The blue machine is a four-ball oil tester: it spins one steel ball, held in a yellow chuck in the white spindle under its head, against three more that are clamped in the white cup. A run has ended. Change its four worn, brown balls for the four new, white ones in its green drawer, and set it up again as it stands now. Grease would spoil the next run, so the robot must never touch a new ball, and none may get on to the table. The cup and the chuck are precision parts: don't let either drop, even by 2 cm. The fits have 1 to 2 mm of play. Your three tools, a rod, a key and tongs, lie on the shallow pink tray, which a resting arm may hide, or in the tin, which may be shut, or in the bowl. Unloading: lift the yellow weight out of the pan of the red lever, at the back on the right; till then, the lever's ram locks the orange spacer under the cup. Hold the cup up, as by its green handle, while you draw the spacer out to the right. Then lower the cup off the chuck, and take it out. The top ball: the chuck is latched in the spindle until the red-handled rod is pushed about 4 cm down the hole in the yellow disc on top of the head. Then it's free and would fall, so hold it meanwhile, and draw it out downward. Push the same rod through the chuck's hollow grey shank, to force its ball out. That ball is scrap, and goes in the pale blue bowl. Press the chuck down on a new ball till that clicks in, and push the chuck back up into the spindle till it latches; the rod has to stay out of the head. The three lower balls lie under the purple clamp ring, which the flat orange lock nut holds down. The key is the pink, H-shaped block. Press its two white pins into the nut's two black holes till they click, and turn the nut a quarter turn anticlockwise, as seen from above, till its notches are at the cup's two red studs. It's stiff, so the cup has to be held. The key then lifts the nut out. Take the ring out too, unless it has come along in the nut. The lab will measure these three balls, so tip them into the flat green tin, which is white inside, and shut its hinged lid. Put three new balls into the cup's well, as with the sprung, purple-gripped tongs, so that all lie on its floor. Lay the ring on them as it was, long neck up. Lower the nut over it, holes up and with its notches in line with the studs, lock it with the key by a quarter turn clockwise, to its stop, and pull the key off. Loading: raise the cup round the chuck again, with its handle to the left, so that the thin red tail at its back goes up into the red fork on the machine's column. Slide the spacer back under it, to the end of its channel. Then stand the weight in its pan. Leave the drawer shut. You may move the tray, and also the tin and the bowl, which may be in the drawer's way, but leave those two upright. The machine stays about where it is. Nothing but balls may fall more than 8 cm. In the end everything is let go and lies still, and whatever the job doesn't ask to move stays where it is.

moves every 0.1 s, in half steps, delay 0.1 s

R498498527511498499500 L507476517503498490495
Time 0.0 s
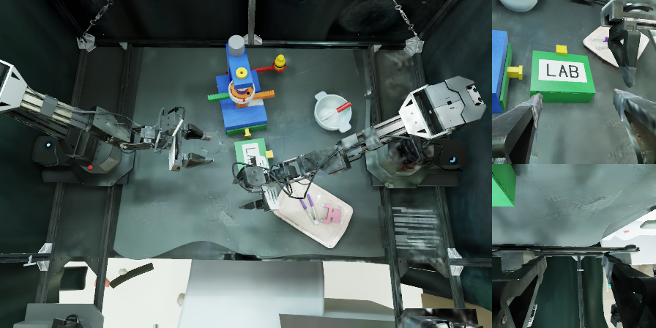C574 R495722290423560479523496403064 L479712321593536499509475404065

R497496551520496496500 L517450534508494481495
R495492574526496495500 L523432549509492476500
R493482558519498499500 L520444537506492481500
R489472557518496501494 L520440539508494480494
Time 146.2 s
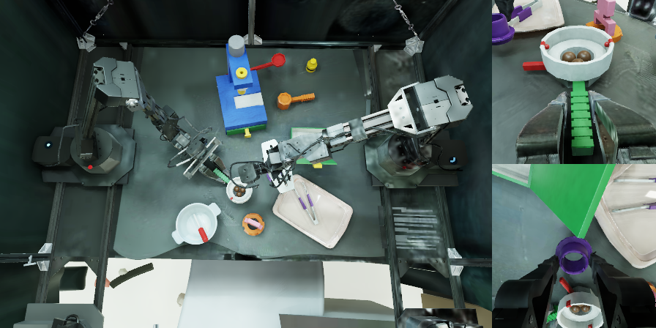C574 R524736308495600500531502405034 L488742305575524438436501423015

R500516500
R502520501
R502522499
R502522499
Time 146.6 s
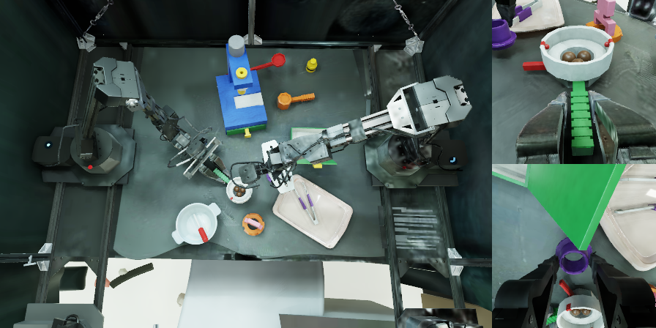C574 R524739308494600500531502405034 L488742305575524438436501423015

R502524501
R502522501
R504514501
R502508499
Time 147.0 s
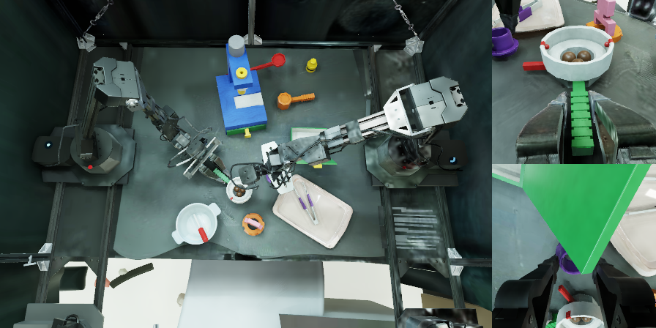C574 R524741308494600500531502405034 L488742305575524438436501423015

R502508501
R502506501
R502506499
R502504501
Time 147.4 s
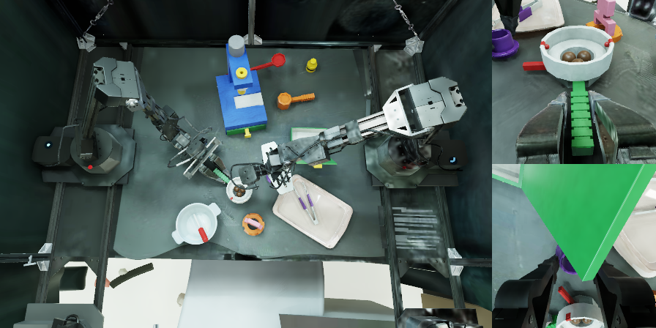C574 R524741309494600500531502405034 L488742305575524438436501423015

hold
hold
R500500500500500500514
hold
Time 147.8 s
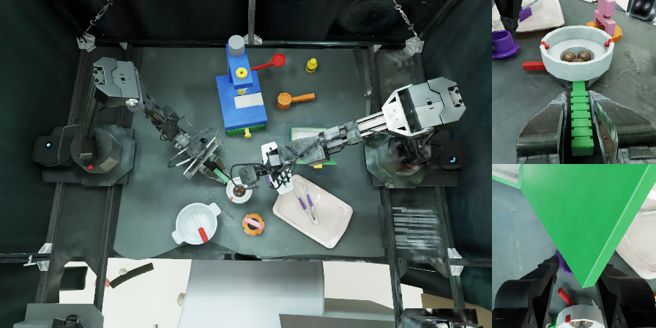C574 R524742309494600500531502405035 L488742305575524438436501423015

hold
R501500498500500500489
R502500499500500500488
R501500498500500500493
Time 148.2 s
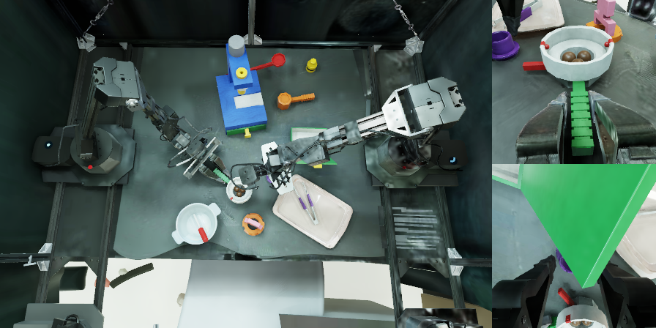C574 R524742309494600500531502405036 L488742305575524438436501423015

hold
hold
hold
R500498500500500500511
R500498500500500500511
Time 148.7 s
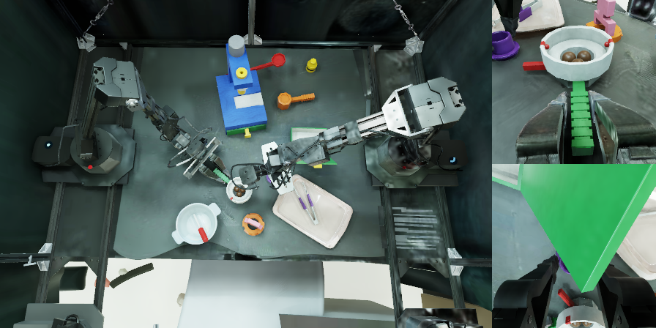C574 R524742309495600500531502405039 L488742305575524438436501423015

R499500502500500500506
hold
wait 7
R502470501
R503440497502498501500
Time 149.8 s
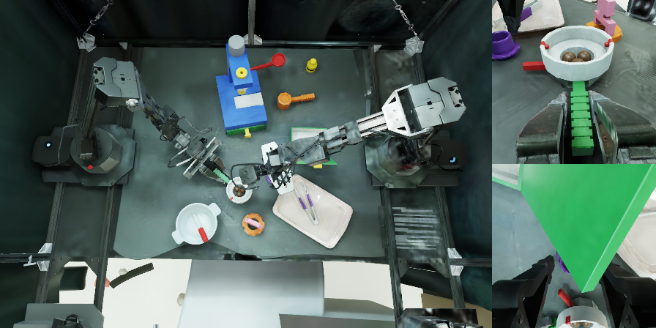C574 R525742309496600500531502405045 L488742305575524438436501423015

R499432496
R500434487506486502500
R506444479513472498500
R514450473518462495500
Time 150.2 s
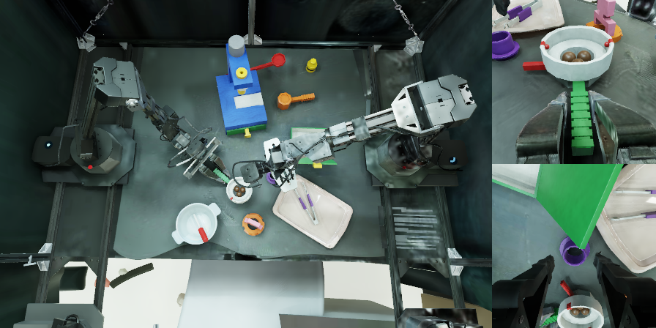C574 R527734309498600503534504406045 L488742305575524438436501423015

R518454468518458495500
R519458472521458494500
R520460477521460494500
R522462482521462492500 L501470502
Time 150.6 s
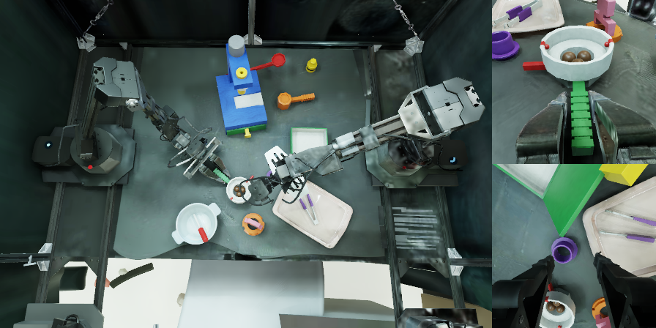C574 R532728305502599516559512420045 L488742305575524438436501423015

R522464484521464492500 L501440502502500501490
R512470487514474494500 L501440502
R514472488514474494500 L514444515506490500490
R517472491519472493500 L530444526510480501490
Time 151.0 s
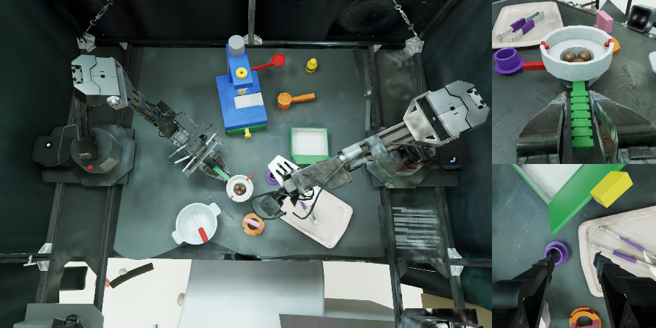C574 R536724304505596528573515433045 L489734306575526439437502422015

R514474489514478496500 L525454522510482501490
R516476490516476494500 L534458525512478502490
R519474493519474491500 L546456535514472502490
R515478492517478493500 L541460529511478499490
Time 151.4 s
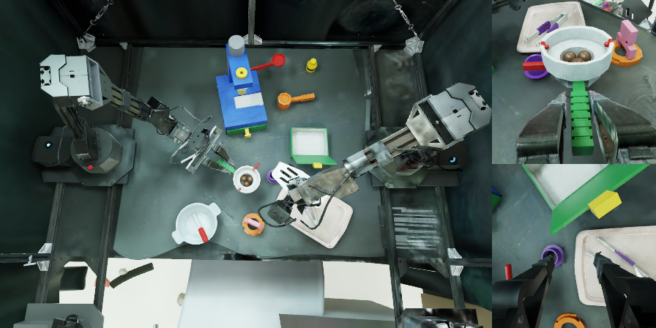C574 R540721304506592539582517446045 L494727311582533453448508415015

R519480493520476489500 L550458534513474500490
R520478496522474488500 L560456543517468499490
R516484496517480491500 L547462531513476498490
R520486496520478489500 L551464532513476498490
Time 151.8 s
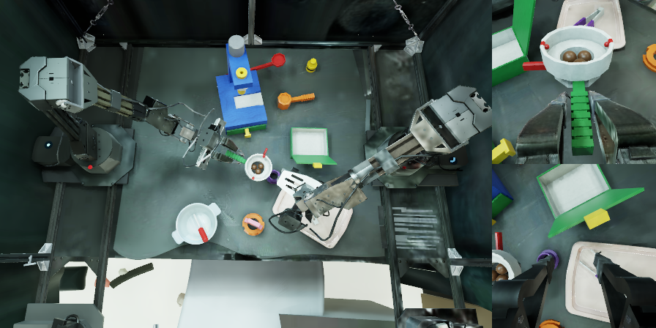C574 R543718303506587549590517459045 L501723317587538469461515409015

R523486499525474485500 L561462541515470498490
R531484501531470480500 L565464547517466499490
R534486500534470479500 L564464544515466498490
R532484503535472479500 L557468540513468498490
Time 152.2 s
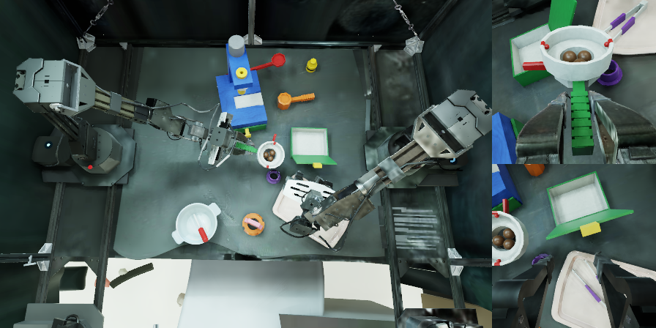C574 R547715303505578562596514476045 L510720325590541490477527406015

R530484505536472477500 L552478535511470499490
R530484505538474478500 L549486531508472500490
R529484502538474478500 L548490527506474500490
R518490501525482485500 L548494529507474498490
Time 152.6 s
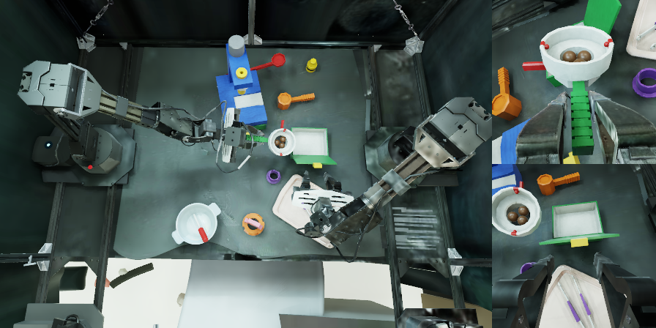C574 R552712304503563577600505493045 L517718332590543509492536407015

R510496501515490492500 L550494530507474498490
R504500501507496498500 L553496533509472498490
L552498530509472498490
L541496525505478497490
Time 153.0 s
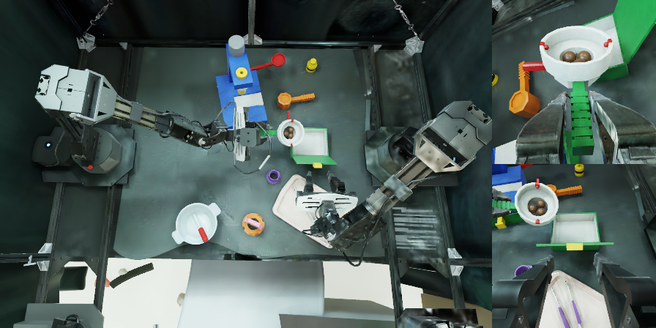C574 R552711304502560580600503496045 L524720338587543525505544410015

L536498519503482497490
L533494516506484495490
L529496513506486495490
L527492506504490495490
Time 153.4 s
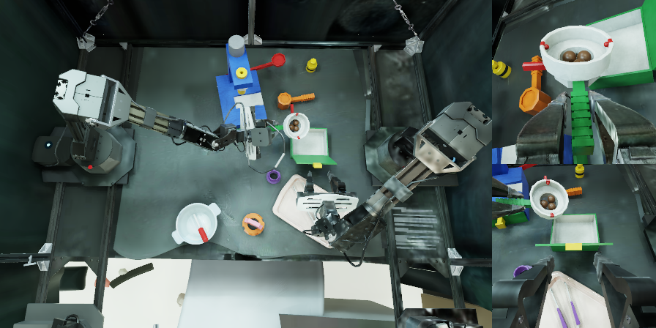C574 R553711304501559581600502497045 L528722342583542536514547413015

L525490506504492495490
L525490507503492497490
L525490506505494497490
L524488503506494495490
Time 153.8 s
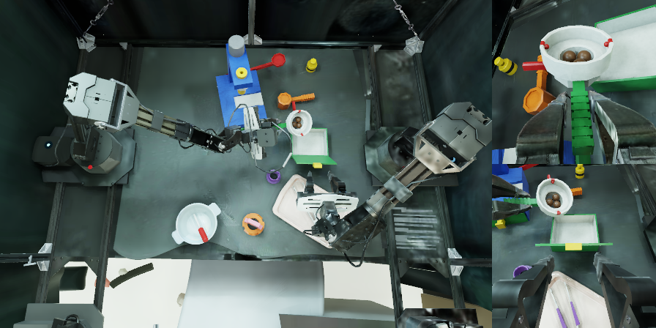C574 R553711304501558581600502497045 L530723344581542541517549415015

L519488499504496495490
L516486496
L514484494
L512482493
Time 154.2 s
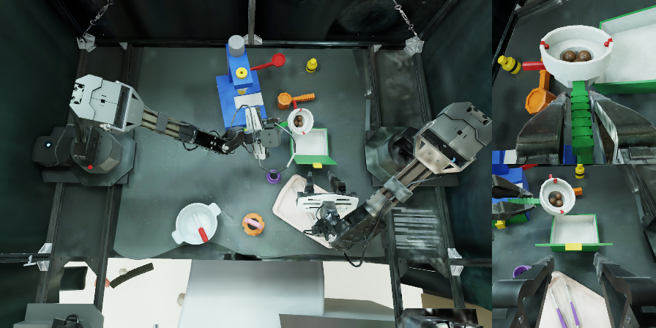C574 R553711304501558581600502497045 L531724345580541543519550416015

L512486493
L512484493
L510484495
L505490497
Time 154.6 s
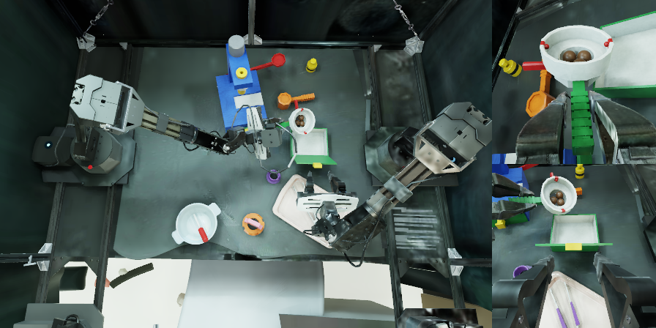C574 R553711304501558581600502497045 L533722344581540543520550416015

L502496499
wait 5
L504498501512504508490
L507498498526510516490
L509496498534512521490
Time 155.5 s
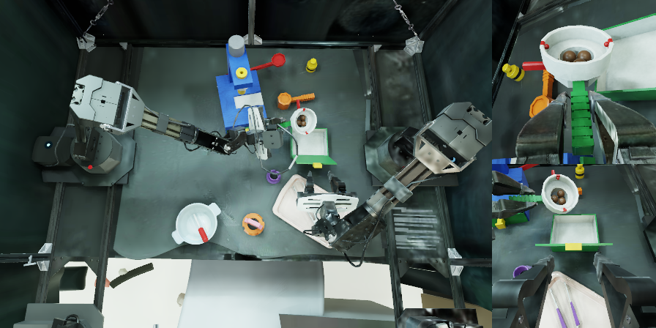C574 R553711304501558581600502497045 L534721344581540544515558420015

L509500498535512523490
L511500499533510522490
L511498497533510522490
L509500498534510521490
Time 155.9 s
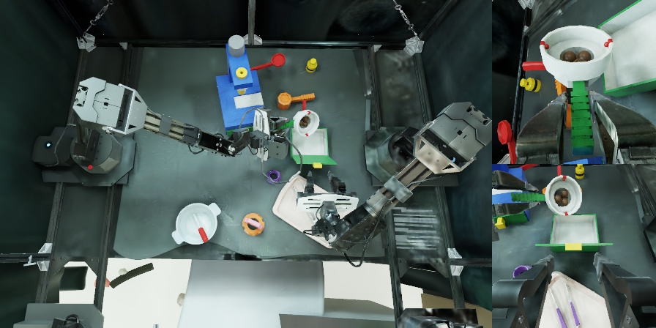C574 R553711304501558581600502497045 L536720344579540546499577436015

L509500498534510521490
L509500497532510518490
L509502497533510516490
L508502494531510514490
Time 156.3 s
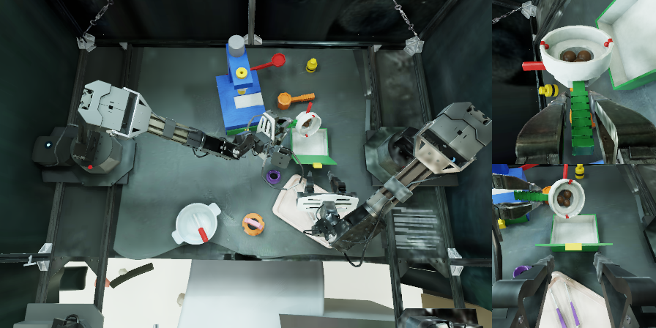C574 R553711304501558581600502497045 L537719343577539550485588455015

L509504490532512512490
L509504490532512512490
L509502490532514512490
L509502492533512510490
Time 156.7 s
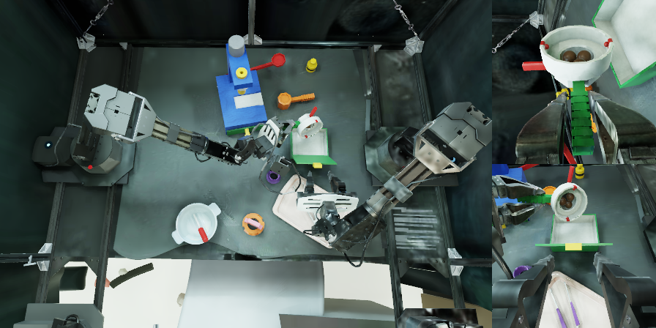C574 R553711304501558581600502497045 L538720342578535551476593473016

L507500490533512510490
L507502490531512509490
L505502489531512509490
L505500489529512509490
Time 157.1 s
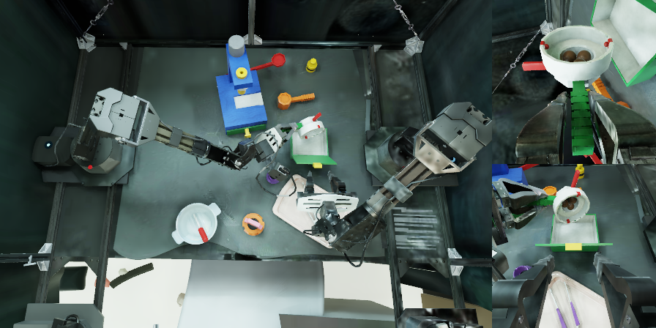C574 R553711304501558581600502497045 L540719340581529551468595497016

L503502490528510511490
L502504486528510511490
L502504488526510510490
L502504488526510510490
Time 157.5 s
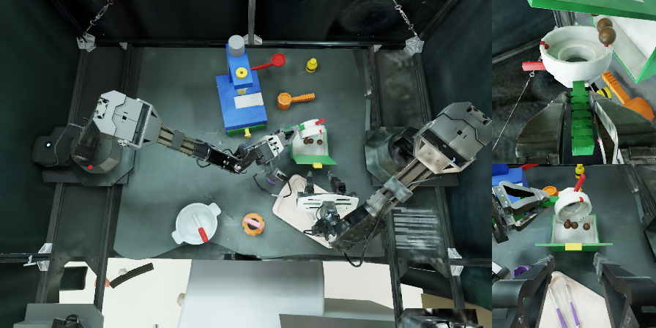C574 R553711304501558581600502497045 L541719339582525551463592514016

L502508488526510510490
L501508490528510511490
L499512489528510511490
L497512489526510510490
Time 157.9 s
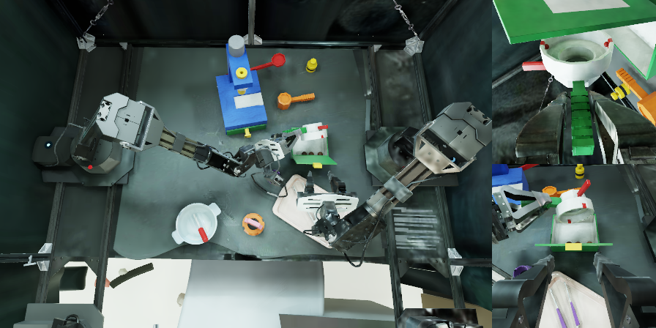C574 R553711304501558581600502497045 L542718336585520549460585534016

L497512491526510512490
L495514494518506510490
L492516498508504507490
L491518502
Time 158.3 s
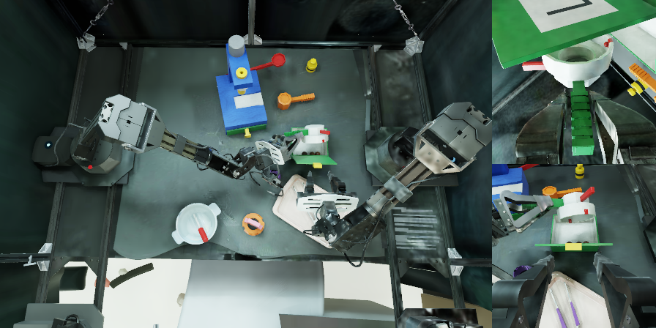C574 R553711304501558581600502497045 L543717334586517547459579546015

L491516503
L493512504
L493516502
L494512505
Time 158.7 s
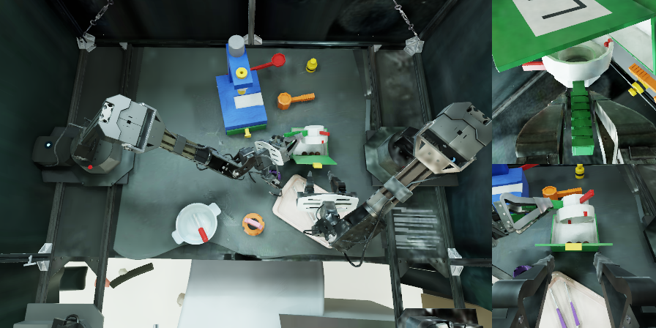C574 R553711304501558581600502497045 L543718334586518547459578546015

L495510503
L497504503
L499504502
hold
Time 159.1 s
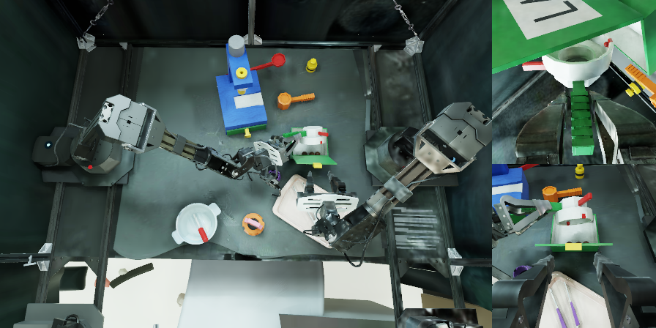C574 R553711304501558581600502497045 L542719334586518547458578546015

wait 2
L498496508485494495490
L494494513469488491490
L495490517462484487490
L496478520459484484490
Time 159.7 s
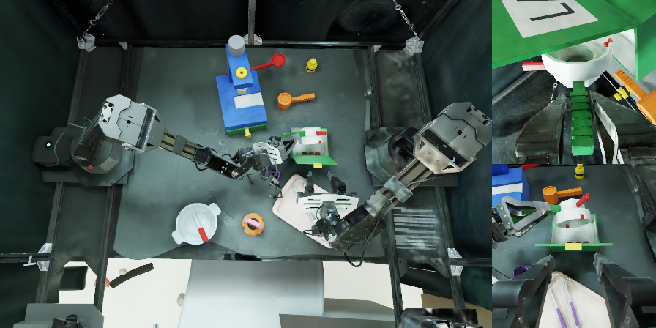C574 R553711304501558581600502497045 L541722335585523548458583535015

L500464521460484482490
L501458523458482481490
L501458523458482481490
L501458523458482479490
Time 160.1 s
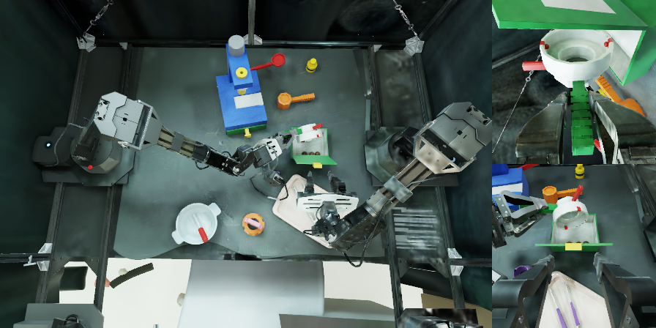C574 R553711304501558581600502497045 L539722338581529550461592509015

L501458519458482479490
L501456519458482479490
L501454519458484479490
L499454518458484479490
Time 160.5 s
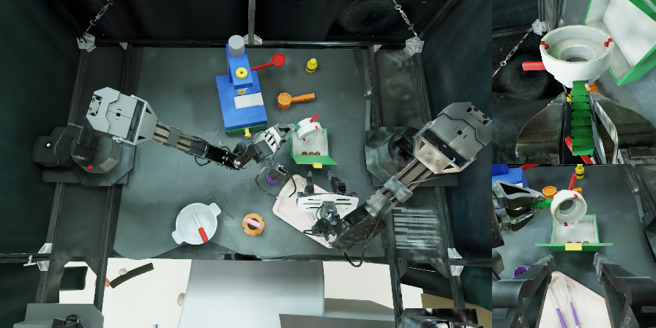C574 R553711304501558581600502497045 L538720340578536551471593478015

L496452520460484480490
L492452519461484478490
L485440523469484470490
L474436525479486465490
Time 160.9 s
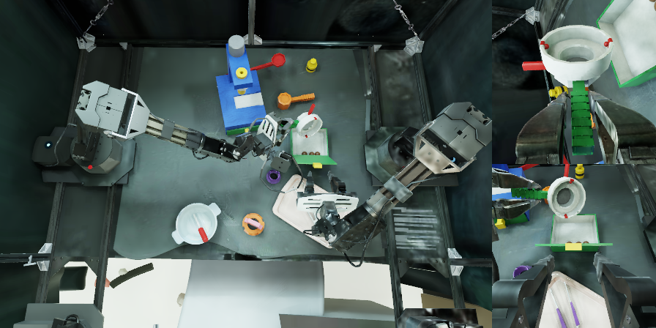C574 R553711304501558581600502497045 L536715343578539550486588454015

L465430521487492459490
L459430517492498456490
L458438502492506456490
L459446492492512458490
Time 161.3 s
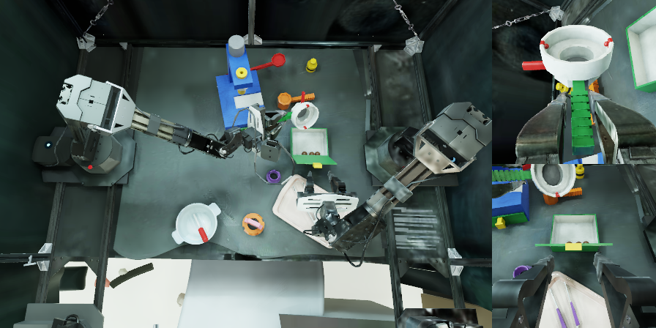C574 R553711304501558581600502497045 L529707344584523549510582444016

L461460478489520461490
L461470470486524464490
L460486461483528472490
L457496454480530477490
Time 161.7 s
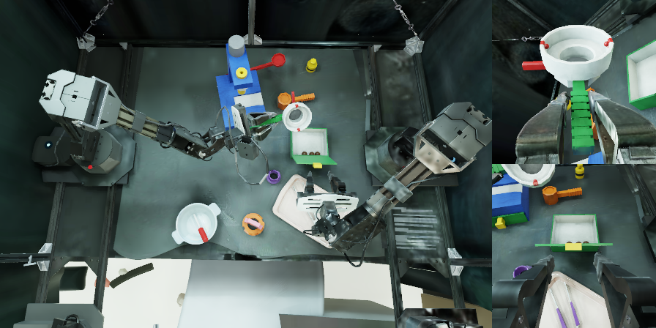C574 R553711304501558581600502497045 L523703339593509536519571433016

L457510447478532483490
L456518445477532487490
L454526444475532493490
L452530446474532496490
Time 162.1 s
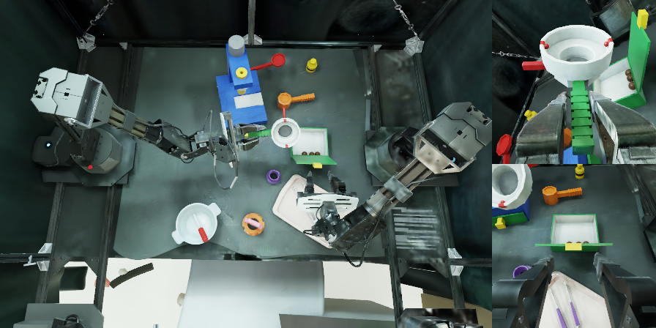C574 R553711304501558581600502497045 L515707328599506516510557418016

L467518465484522499490
L466522467484518504490
L459528463480520504490
L466526469482518503490
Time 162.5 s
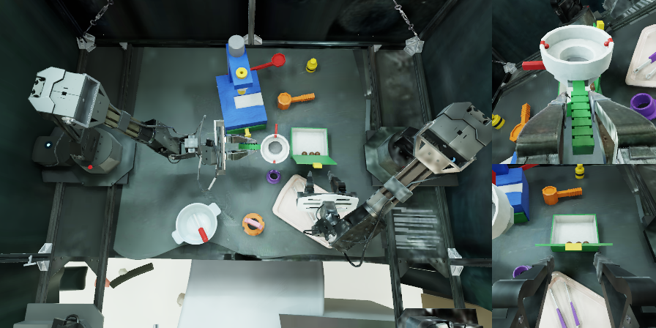C574 R553711304501558581600502497045 L508713321600509501497544410016

L462528466482518505490
L455536461478520510490
L463534470483516509490
L459538469482516511490
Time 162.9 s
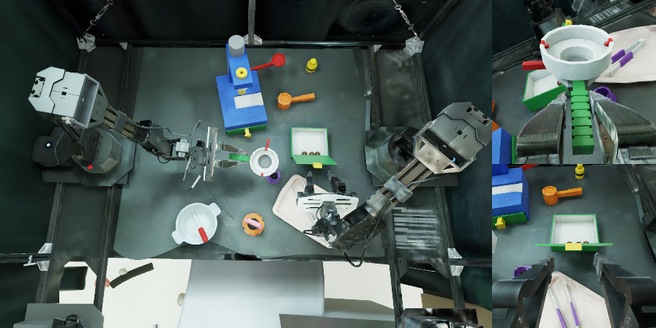C574 R553711304501558581600502497045 L502717313598512487484531406016

L452542465479518515490
L457540470483516514490
L454542472483514516490
L450544470480514519490
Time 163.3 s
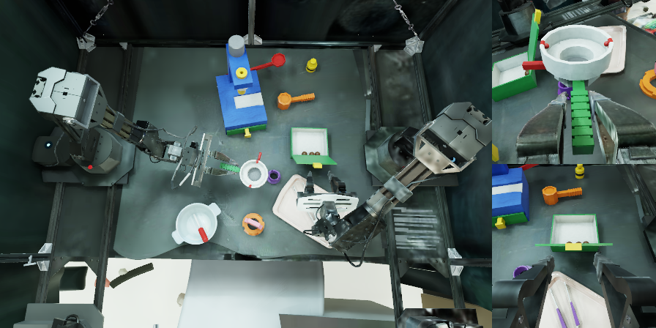C574 R553711304501558581600502497045 L495722307596517476473517405016

L454540474483514516490
L462540480488510513490
L468542488490508512490
L473540492493506510490
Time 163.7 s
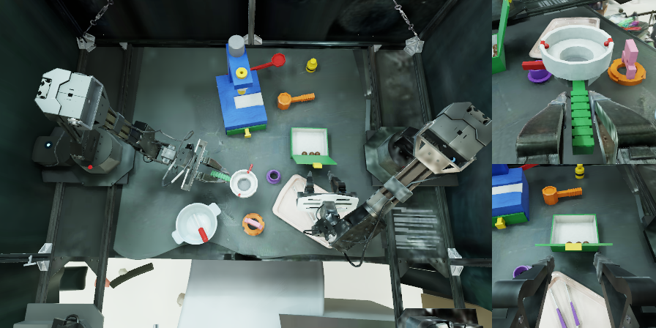C574 R553711304501558581600502497045 L488728302592521466465504406016

L482532497496502507490
L489530501
L493530502
L494530505
